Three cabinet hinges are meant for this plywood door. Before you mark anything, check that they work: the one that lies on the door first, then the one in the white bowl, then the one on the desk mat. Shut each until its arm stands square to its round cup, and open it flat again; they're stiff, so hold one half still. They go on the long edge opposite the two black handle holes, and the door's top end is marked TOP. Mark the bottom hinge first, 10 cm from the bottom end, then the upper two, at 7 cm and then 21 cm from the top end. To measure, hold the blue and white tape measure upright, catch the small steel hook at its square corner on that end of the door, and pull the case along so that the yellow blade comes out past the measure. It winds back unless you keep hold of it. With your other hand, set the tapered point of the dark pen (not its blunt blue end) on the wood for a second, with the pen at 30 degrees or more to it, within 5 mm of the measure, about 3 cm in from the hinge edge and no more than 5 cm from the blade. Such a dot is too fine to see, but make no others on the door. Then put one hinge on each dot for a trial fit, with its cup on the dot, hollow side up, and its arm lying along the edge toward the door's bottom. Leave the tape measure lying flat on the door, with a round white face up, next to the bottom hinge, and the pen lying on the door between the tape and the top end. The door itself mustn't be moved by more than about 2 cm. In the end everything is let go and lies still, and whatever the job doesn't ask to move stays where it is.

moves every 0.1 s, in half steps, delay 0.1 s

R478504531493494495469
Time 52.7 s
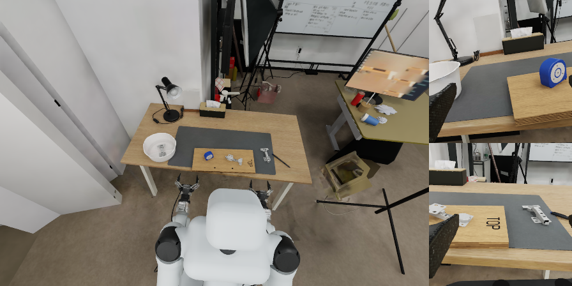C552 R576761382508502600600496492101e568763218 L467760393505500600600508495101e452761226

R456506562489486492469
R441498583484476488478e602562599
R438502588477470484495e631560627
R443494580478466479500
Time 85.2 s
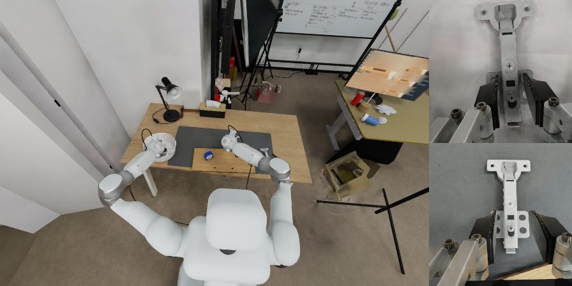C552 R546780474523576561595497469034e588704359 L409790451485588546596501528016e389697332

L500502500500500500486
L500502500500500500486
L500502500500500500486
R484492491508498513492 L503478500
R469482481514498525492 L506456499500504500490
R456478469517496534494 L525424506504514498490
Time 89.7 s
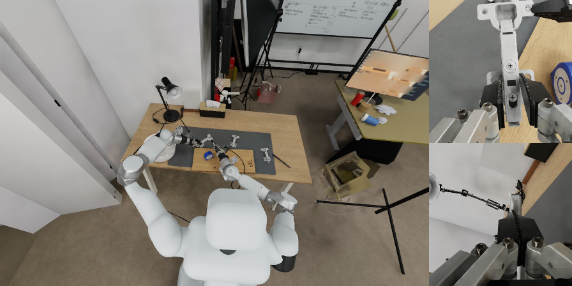C552 R501758460457502590533593513002e603750333 L484767456570563534546498411016e407687351

R503498502
R503498502
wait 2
R502496501506500487499
R500494500514500473499
R498492499518500464499
R497490498520498458499
R495490497520498458499
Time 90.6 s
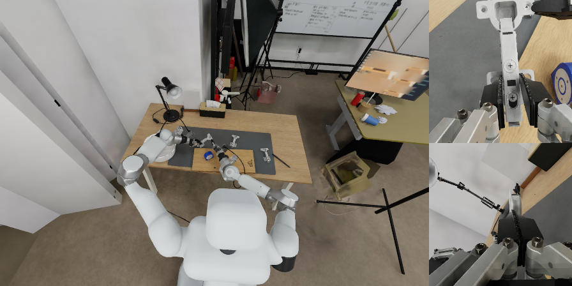C552 R501756460457502590555580524002e604746336 L484767456570563534546498411016e407687351

R494492498520498458499e505482511
R492492497520498458499e503484510
R493492495522498459499
R491494496522498459499
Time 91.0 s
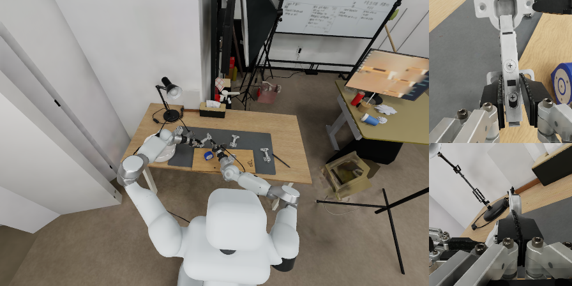C552 R499755459457502590576554536002e606740339 L484767456570563534546498411016e407687351

R491494496520498458499
R489494495520498458499
R489494495521496456499
R487496494521496456499e500480510
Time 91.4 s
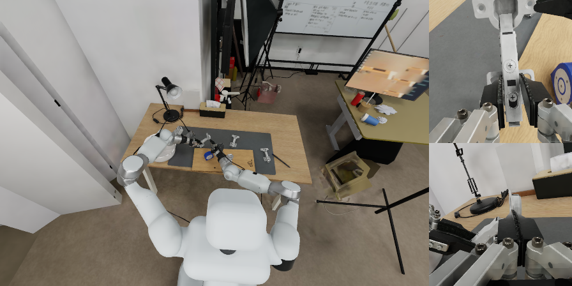C552 R498754459456502590588522542002e606733343 L484767456570563534546498411016e407687351

R487496494520498458499e499484509
R487498494519498459499
R486498492520498458499
R486500492522498459499
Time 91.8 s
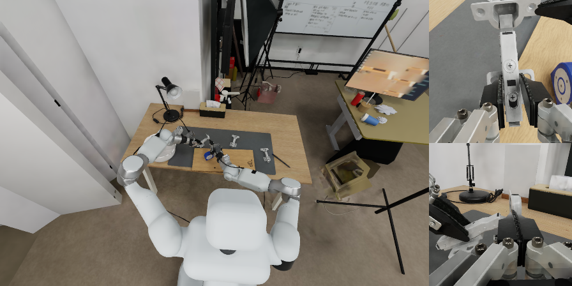C552 R496754458456503590589487544002e606728346 L484767456570563534546498411016e407687351

R486500492522496459499
R486502492518496461499
R487502494516498467499
R489500495508498481499e496498502
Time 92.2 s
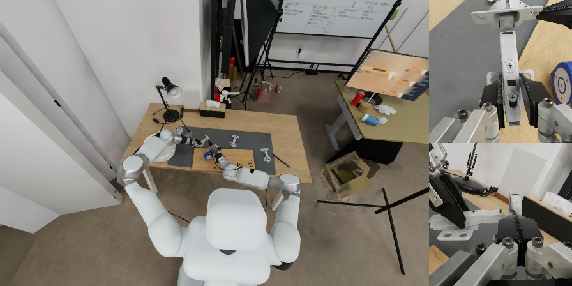C552 R495754457456502590581457541002e605723348 L484767456570563534546498411016e407687351

R492504494502498494499e500508497
R496504495 L503496500
R496504495 L503496500
R495504497 L503498500
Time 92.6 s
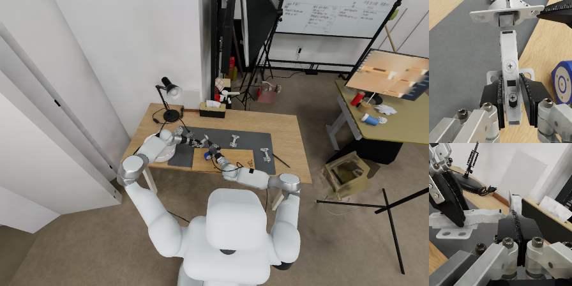C552 R495754457456503590579455541002e605724348 L484767456569563534546498411016e407687351

R495504497 L503498500
R495504497 L503496500
R495502497 L503496500
R495502497 L503498500
R497502498 L503498500
R497502498 L503498500
R497502498
R497502498
R497502498
R497502498
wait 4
R500500500492500514499
R503500500485500528499
R506498502482500539499
R508498503479502544499
R509498504479502544499
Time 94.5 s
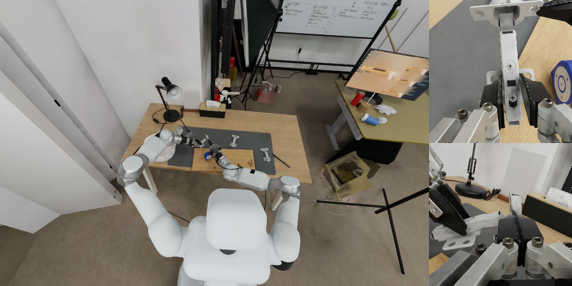C552 R496754458456502590588483544002e606729345 L484767456570563534546498411016e406687351

R509500504479502544499e503546475
R509500504478502545499e501550474
R511502505478502545499
R511502505479502544499
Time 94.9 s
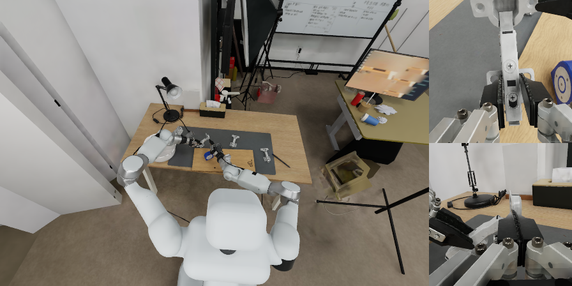C552 R497754458456502590588520543002e606737341 L484767456570563534546498411016e406687351

R511504505479502544499
R511506505479502544499
R511506505479502544499
R511508505479504544499e486548471
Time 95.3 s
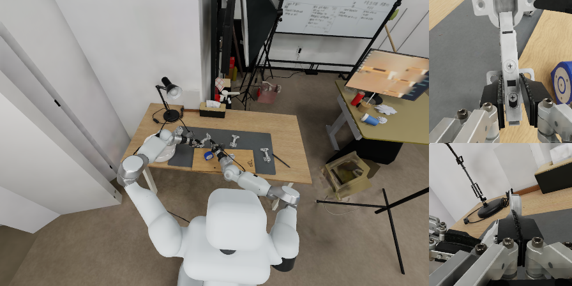C552 R499755459456502590576554537002e605745337 L484767456570563534546498411016e406687351

R511508505479504544499e483550468
R511512505476502544499
R511512505476502544499
R511514505477502543499
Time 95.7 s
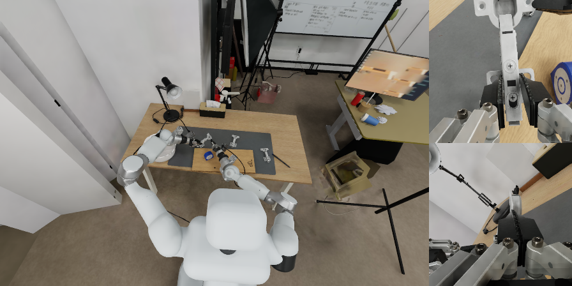C552 R500756460456502590554581525002e601753331 L484767456570563534546498411016e406687351

R511514505477504543499
R509514504480504539499
R509516504483502535499e477534474
R508510503489502519499
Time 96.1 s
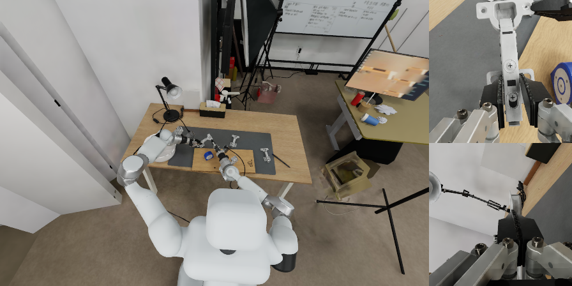C552 R501758460457501590528595512002e598759327 L484767456570563534546498411016e407687351

R505504503497502505499
R505500503
R505500503
R505500503
R505500503
R503500502
R503500502
R503500502
R503500502
R503500502
R503500502
R503500502
R503500502500500500519
R504500501500500500519
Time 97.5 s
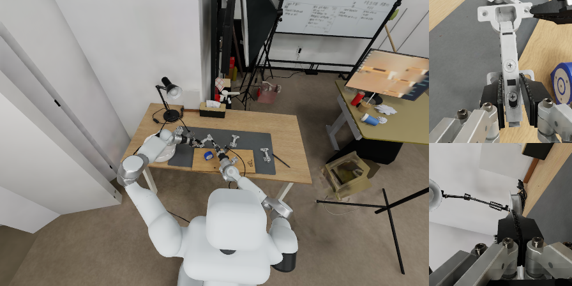C552 R502759460457502590526596510005e597761325 L485767456570563534545497411016e407687351

R512500484500500500515 L498500503
R519500467 L490500507
R536504449499500494500 L498510520501496506490
R550504440497498490500 L505522531502496511490
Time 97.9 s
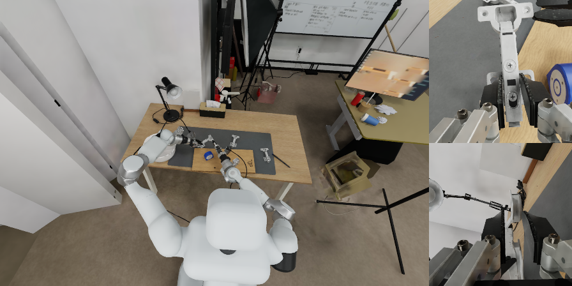C552 R506759455458503591527596510020e604760321 L486767456569564534546498411016e410688354

R577510449495496477514 L525548552503498524490
R597514463494494467514 L532570572501498533490
R615512476496496458510e590450459 L533574567502498528490
R615516479495494455500e580448459 L516574558504496522490
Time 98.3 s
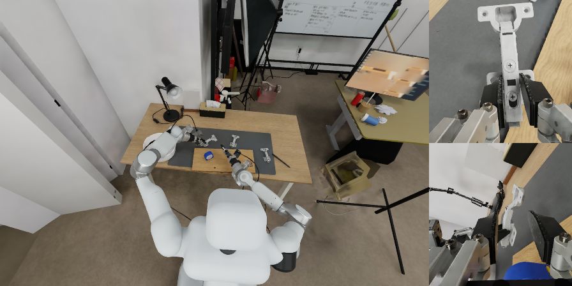C552 R526763447457517589549587507034e621752314 L495778467557574535545507411016e422690361

R619514481494494457500 L493568534502496514490e544546521
R625514486494496457500 L488554516501498506490e519544508
R622512483494496457500 L490530510
R622520483492494455500 L495514507
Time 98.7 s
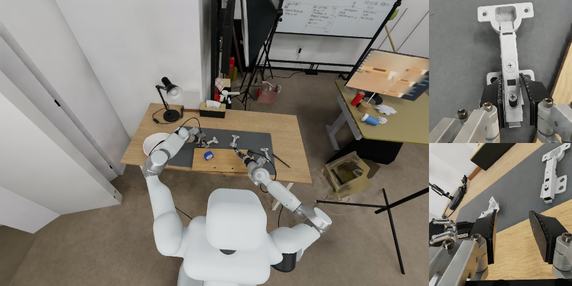C552 R552766444462535586574567505034e635740306 L494790471552577536545510411016e430696365

R620520482492494455500e539454462 L497502505
R624520484493496454500e532462461 L494500505
R625520483492496455500 L494500505
R626520484492496455500 L494500505
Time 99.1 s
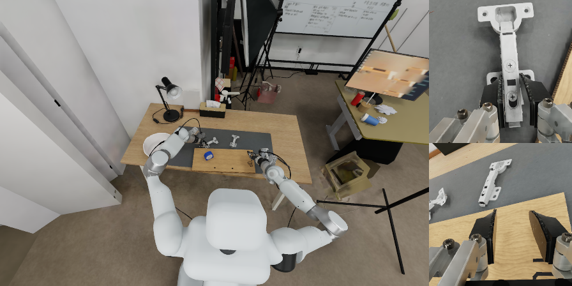C552 R576771440473551582592539506034e643729299 L494790471552577536545511411016e430697366

R627520487492496455500 L495500504
R624524484492496455500 L496500502
R608520486494496464500
R588518486494496471500
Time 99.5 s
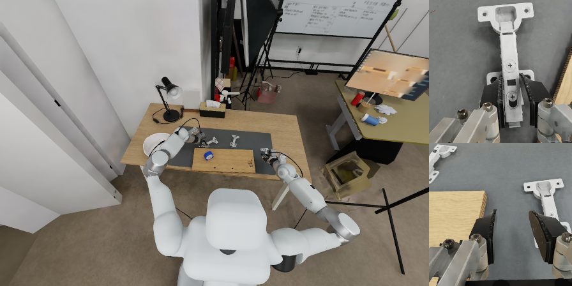C552 R601775437488561579599510508034e647721294 L494790471552577536545511412016e430698366

R553512491495498482500 L497500500500498500520
R525508496497500490500 L497502500500500500520
R507506497 L501502498500500500516
R501504498
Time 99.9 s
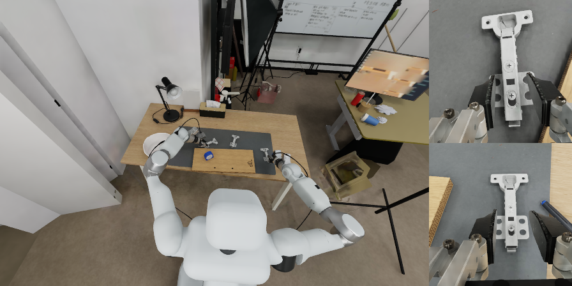C552 R609776436493563577600501509034e648719293 L493790472552577537546511412034e430698366

R500504497
R500504497 L502502497
R500506497
R500506497
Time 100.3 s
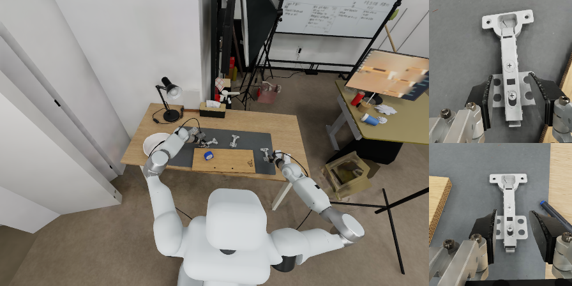C552 R609776436493563577600501509034e648719293 L493790472552577537546511412034e430697366

hold
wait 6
R499520512 L493480495
R498542523 L489460492
R499560526 L486450495
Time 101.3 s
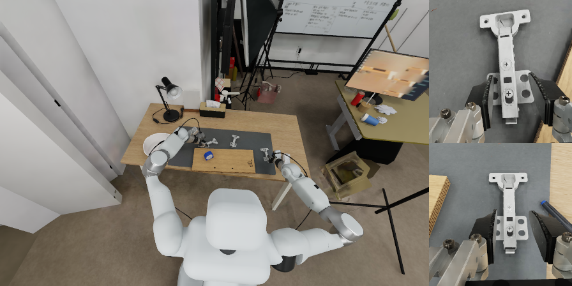C552 R608780438493563577600500509034e647721295 L492787471552577536546511412034e428695365

R500560527496502499500 L490454493
R502546521 L495474494
R501528516 L500488497
R505512511500500500466e499492512
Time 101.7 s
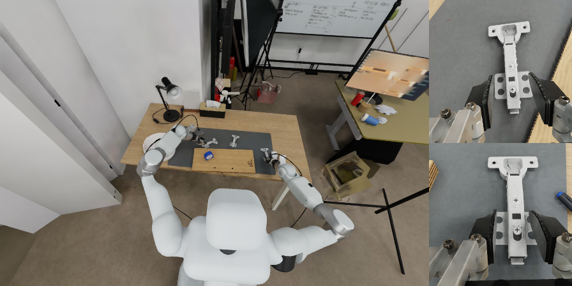C552 R608789443494564576600500508034e645725300 L491781470552577537546511412034e425691363

R501506506500500500466e501486508
R503500502500500500478
R503498502500500500485
R504498501500500500485
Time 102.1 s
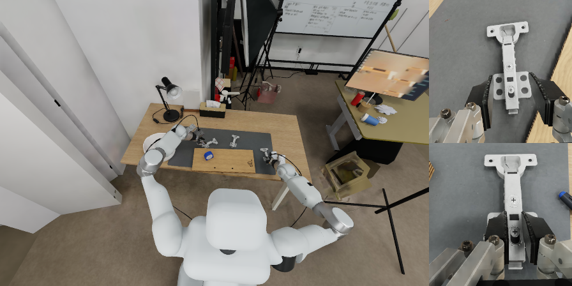C552 R608790443493565576600500509016e645724301 L491781470552577537546511412034e425691363

R504498501500500500485
R503498502
hold
hold
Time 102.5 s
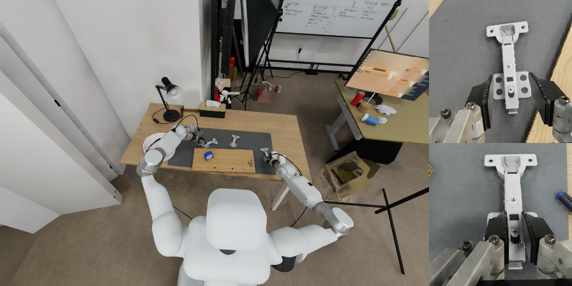C552 R608790443493565576600500509016e645723301 L491781470552577537546511412034e424691363

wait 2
R498478499 L531486490510510500492
R495456497500498503490 L560474481523520499492
R488434486495490514490 L591466469532528500495
R478428475488484521490 L603466462536532501500
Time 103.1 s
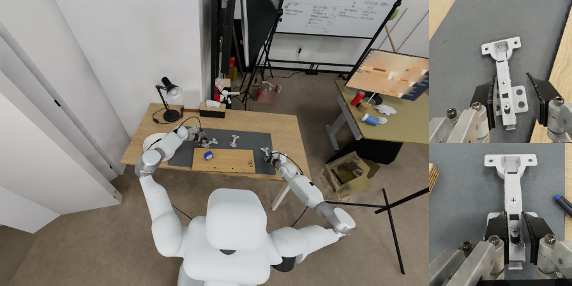C552 R606785441487567573599505513016e646720299 L500777468556572542535525410027e423689362

R480428466484480526490 L610470458536534498500e487502494
R472432460483476532490 L606478457536532498500e494512498
R486446468486482527490e512444496 L606480460537530497500
R492460477489488519490 L610482458536532498500
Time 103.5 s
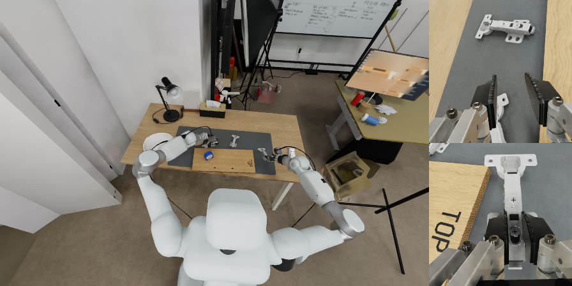C552 R600772433462570561592528526016e649713297 L520771461566559547515551415027e422689362

R496480488494494508490 L609488457534534500500
R504490498 L605492459534532500500e525524513
L601494461534530500500e527530514
Re502480504 L606488460534532497500
